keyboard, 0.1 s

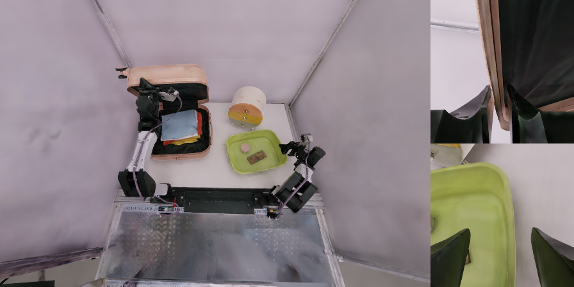R 434 837 460, -25 25 94, 96 22 19, 64. L -332 503 620, -9 -22 97, -1 98 22, 11. Camera 969, 0 87 49, 100 0 0

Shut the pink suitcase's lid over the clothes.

L> d1 f7 s12 i1 x11
